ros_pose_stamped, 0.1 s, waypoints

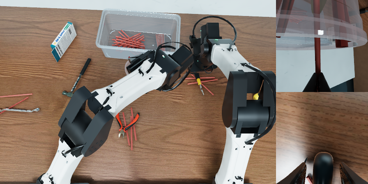R 488 -213 21, 28 8 -96, 23 -97 -1, 41. L 421 35 166, 64 57 -52, -66 75 1, 3. Camera 1 -2 858, 40 1 -91, 4 -100 0
right_pose: {position: {x: 0.4878, y: -0.2130, z: 0.0206}, orientation: {x: -0.982, y: -0.115, z: -0.146, w: 0.023}}
right_gripper: {position: 0.0410}
left_pose: {position: {x: 0.4211, y: 0.0348, z: 0.1655}, orientation: {x: -0.309, y: 0.816, z: 0.176, w: 0.456}}
left_gripper: {position: 0.0029}

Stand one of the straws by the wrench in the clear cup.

right_pose: {position: {x: 0.4877, y: -0.2128, z: 0.0204}, orientation: {x: -0.983, y: -0.112, z: -0.145, w: 0.021}}
right_gripper: {position: 0.0420}
left_pose: {position: {x: 0.4212, y: 0.0335, z: 0.1460}, orientation: {x: -0.314, y: 0.814, z: 0.187, w: 0.451}}
left_gripper: {position: 0.0000}
